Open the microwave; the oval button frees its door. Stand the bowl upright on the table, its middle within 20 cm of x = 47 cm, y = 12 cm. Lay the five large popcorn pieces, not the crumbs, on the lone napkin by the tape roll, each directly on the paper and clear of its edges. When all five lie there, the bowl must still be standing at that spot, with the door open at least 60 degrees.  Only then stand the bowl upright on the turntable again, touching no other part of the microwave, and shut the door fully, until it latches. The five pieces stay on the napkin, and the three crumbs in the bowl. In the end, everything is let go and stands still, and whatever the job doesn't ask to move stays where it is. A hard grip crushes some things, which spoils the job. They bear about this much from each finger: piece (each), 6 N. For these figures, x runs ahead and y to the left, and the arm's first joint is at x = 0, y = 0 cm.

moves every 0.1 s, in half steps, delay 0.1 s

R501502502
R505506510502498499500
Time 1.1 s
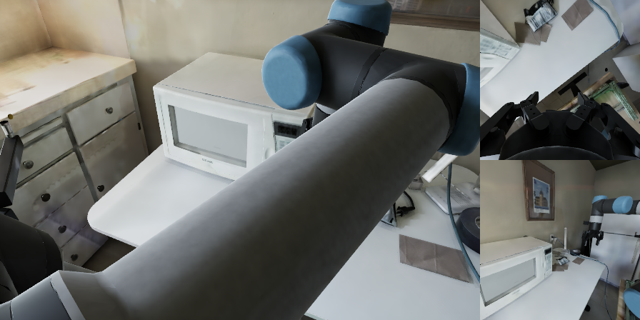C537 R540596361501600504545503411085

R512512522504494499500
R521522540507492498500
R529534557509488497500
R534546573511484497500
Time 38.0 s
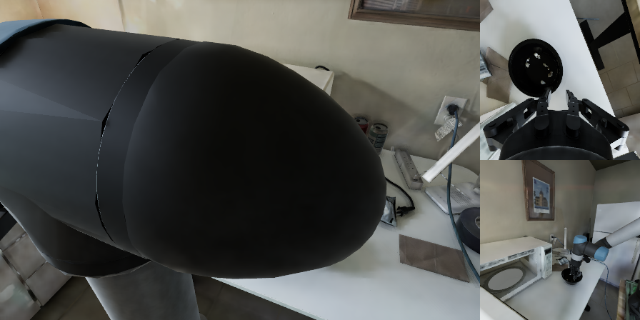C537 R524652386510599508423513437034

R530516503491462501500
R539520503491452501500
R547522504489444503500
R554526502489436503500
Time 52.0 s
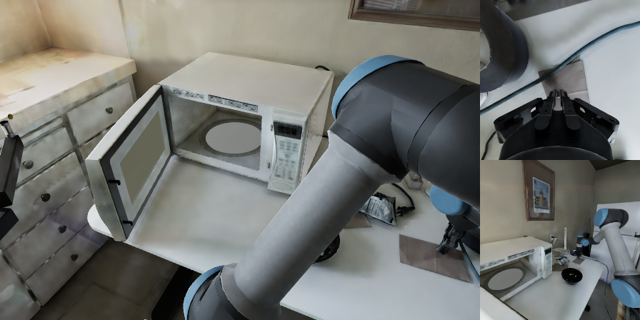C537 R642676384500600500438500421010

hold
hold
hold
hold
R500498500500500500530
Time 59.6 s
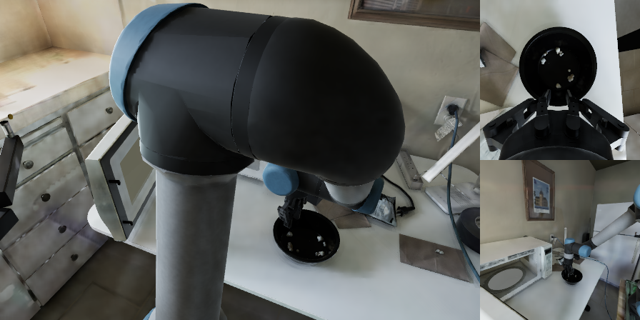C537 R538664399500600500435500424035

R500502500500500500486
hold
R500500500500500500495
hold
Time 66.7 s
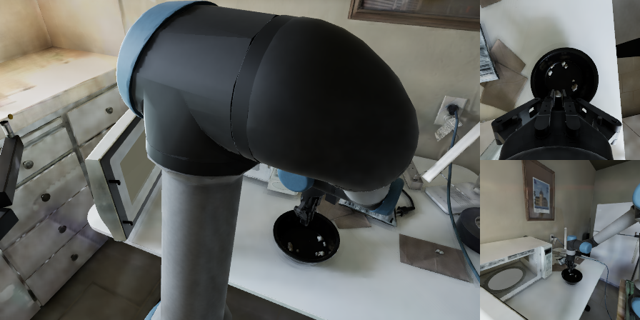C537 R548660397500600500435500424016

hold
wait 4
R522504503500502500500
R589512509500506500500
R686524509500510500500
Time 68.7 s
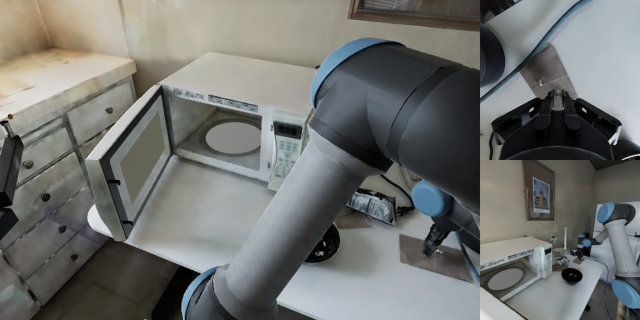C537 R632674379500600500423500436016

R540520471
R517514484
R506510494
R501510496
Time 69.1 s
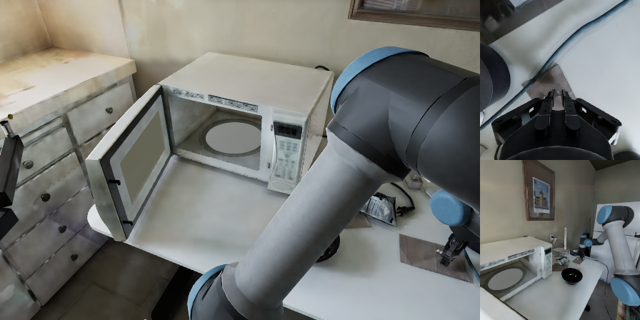C537 R639676375500600500423500437016

R499508498
R498506499
R498504499
hold
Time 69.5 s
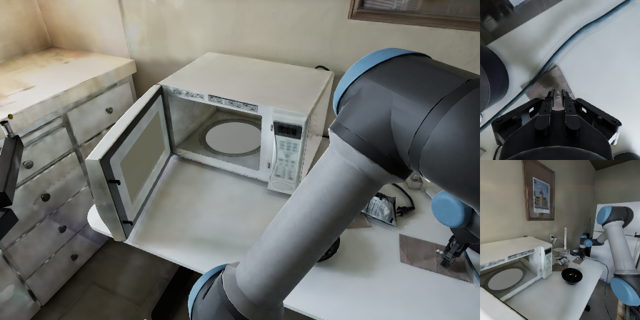C537 R639677374499600500423500437016

hold
hold
hold
R499498502501500498531
R499498502501500498531
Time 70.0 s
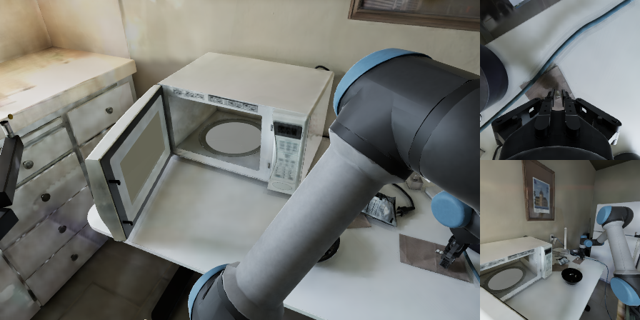C537 R639677374499600500423499437016

R499498502501500498531
R498498501500500500531
R498498499500500500520
R498498499500500500505
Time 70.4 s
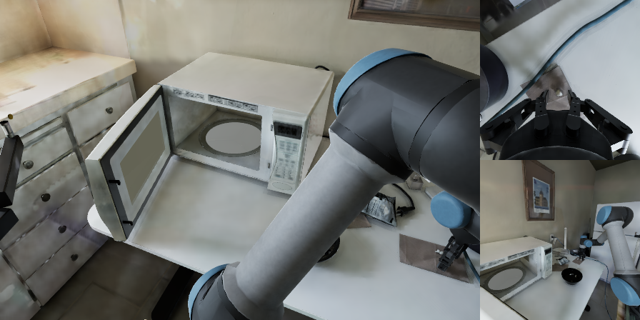C537 R639677374500600500423500437042

hold
hold
hold
hold
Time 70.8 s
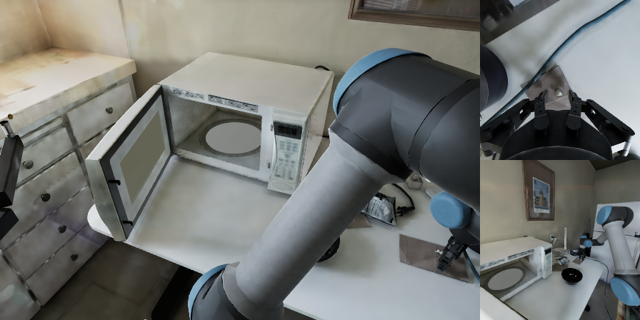C537 R639677374500600500423500437047

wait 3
R500476500
R500452500
R482430503
R464414508
R467428507
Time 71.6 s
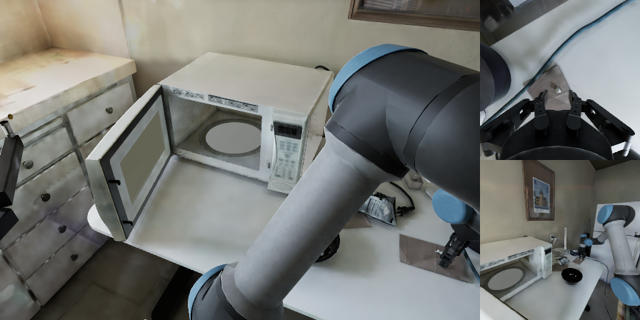C537 R638672374500600500423500437047

R471450506
R482472503
R491486501
R496494501
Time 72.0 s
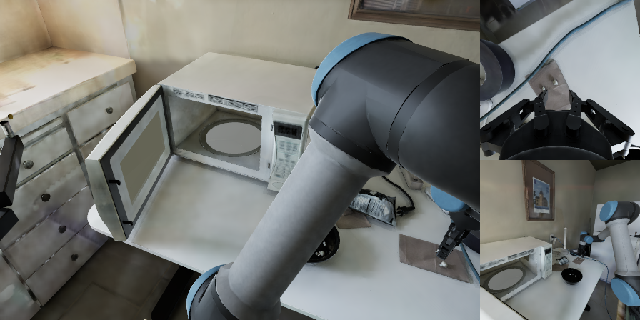C537 R635665375500600500423500437047

hold
hold
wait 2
R474500515500492500500
R403496550500468500500
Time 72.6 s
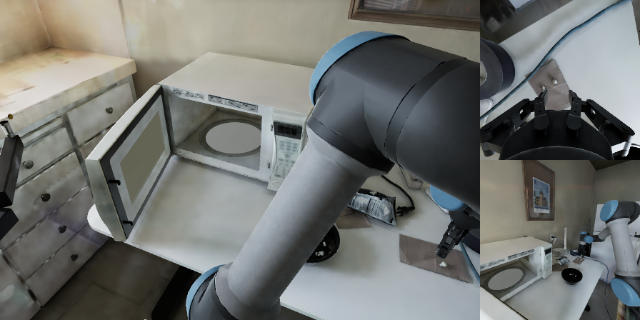C537 R634665375500600500423500437047

R299490589500434500500
R314490583500438500500
R223488597500408500500
R282492569500428500500
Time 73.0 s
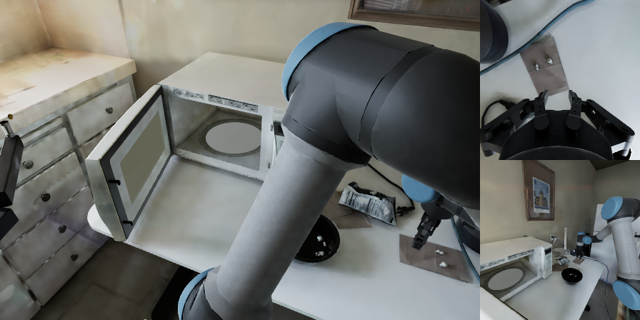C537 R617664383499600500436500423047

R202494564500402500500
R268496542501424498500
R201498526501402498500
R271500511501424498500
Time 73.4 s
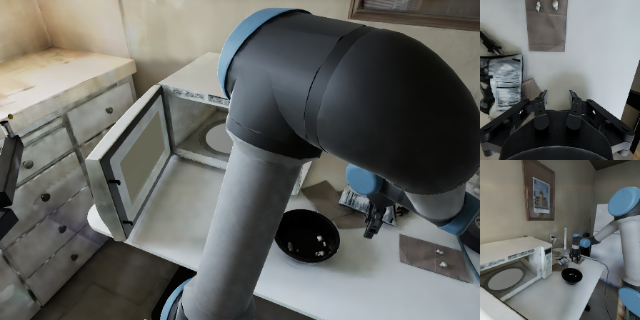C537 R589663391499600500463499407047

R231504489500410500500
R300504485500432500500
R290506469500426500500
R324506467500438500500
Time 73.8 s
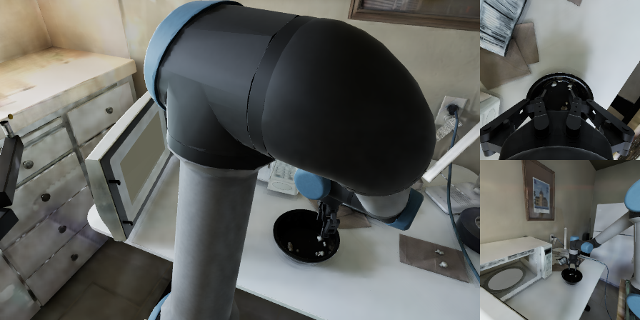C537 R555663392500600500501500400047

R373506472500454500500
R418504481500470500500
R457502489500482500500
R480500496501490498500
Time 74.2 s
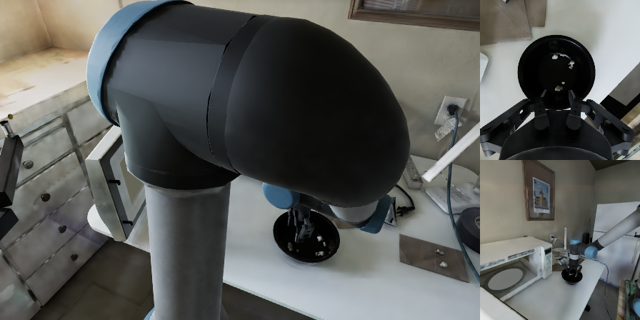C537 R539664388500600499520499402047

R492500498
hold
hold
hold
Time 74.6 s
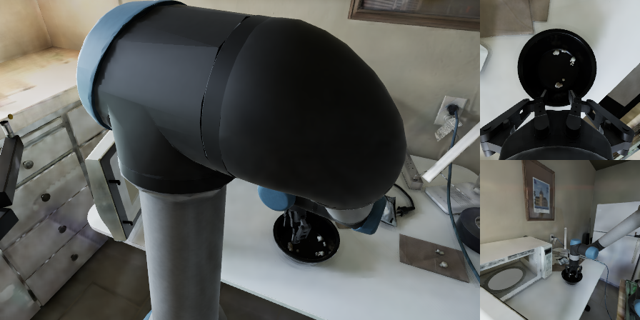C537 R536664388500600500524500403047

hold
hold
R502500501499502502484
R500500500499502502484
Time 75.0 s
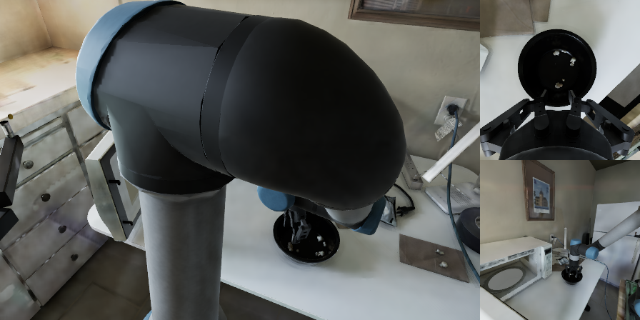C537 R536664388501600500525500403047

R500500500499502502484
hold
R501500502500502500494
hold
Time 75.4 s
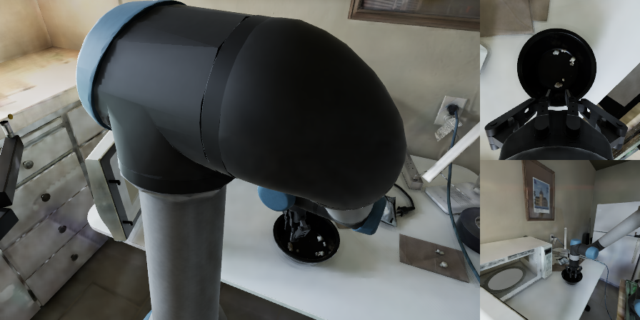C537 R536664387500600499524499403031

hold
hold
hold
hold
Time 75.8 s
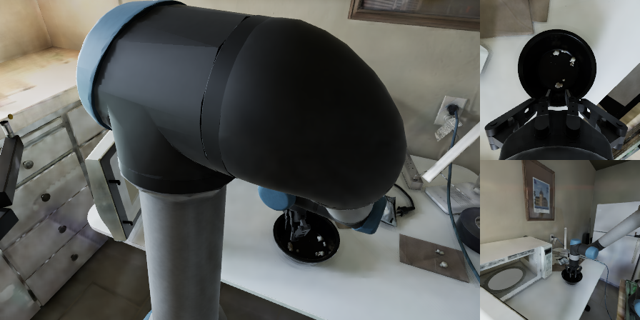C537 R537664388500600500524500403031

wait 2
R500512500
R501522498
R499530498
R499534498
R497536497
R497534495
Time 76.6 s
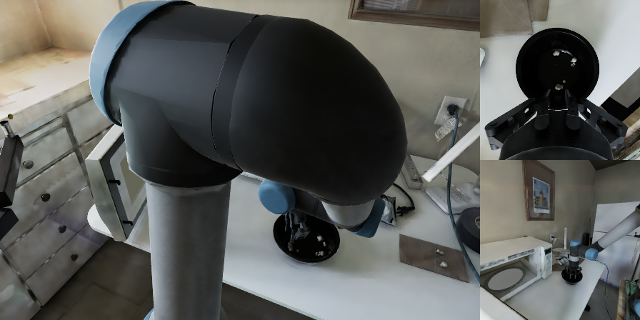C537 R537667388500600500524500403031

R497530495
R497526495
R497524495
R497524495
